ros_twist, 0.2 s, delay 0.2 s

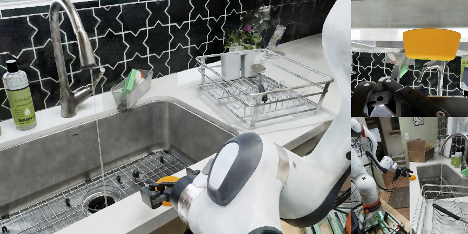R 430 -51 282, 44 -83 -35, 88 48 -4, 88. Camera 353 520 733, 9 -88 -46, -99 -11 0

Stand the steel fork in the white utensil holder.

twist: {linear: {x: 0.003, y: -0.066, z: 0.051}, angular: {x: 0.55, y: 0.40, z: 0.13}}
gripper: {position: 0.088}
